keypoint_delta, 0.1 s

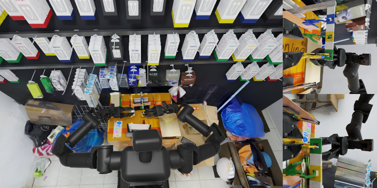R 25 1132 449, -96 25 -10, -10 0 99, 12. L -66 1127 460, 95 26 18, 19 0 -98, 30. Camera 1275, 0 88 48, 100 0 0

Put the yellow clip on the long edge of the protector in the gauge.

R510494502498500512500500487 L500500500501500496499500505
